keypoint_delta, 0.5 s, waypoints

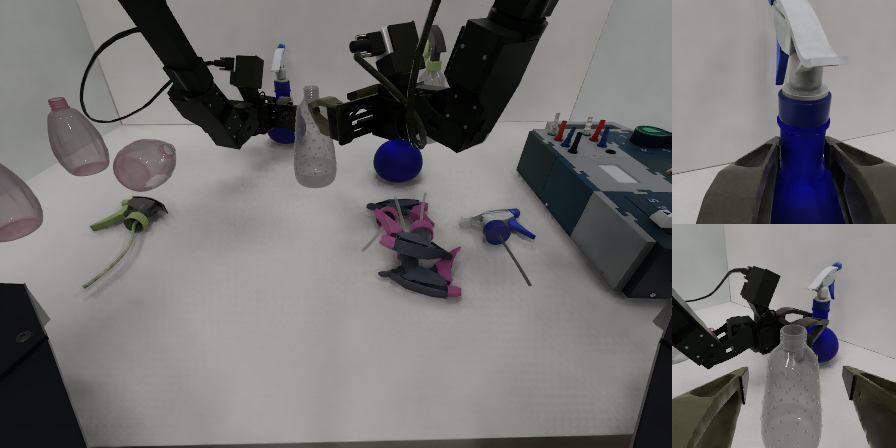R -3 156 501, -61 10 79, 79 -1 61, 67. L -115 228 732, 31 5 95, 95 -1 -31, 28. Camera 310, -1 60 80, 100 1 0

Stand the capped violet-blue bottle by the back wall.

R503509497496504498503505503 L495499503472500510525499492
